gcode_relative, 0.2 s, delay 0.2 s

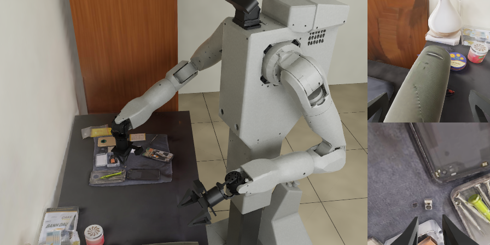R 494 -369 43, 0 0 -100, 72 69 0, 26. L 439 246 245, 92 -1 -38, -2 -100 -1, 89. Base. Camera 847 1132 1306, -34 -75 -56, -91 41 0

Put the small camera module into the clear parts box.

T1 G91 G1 X-0.8 Y0.2 Z-6.7 A0.0 B0.0 C0.0 S25.3
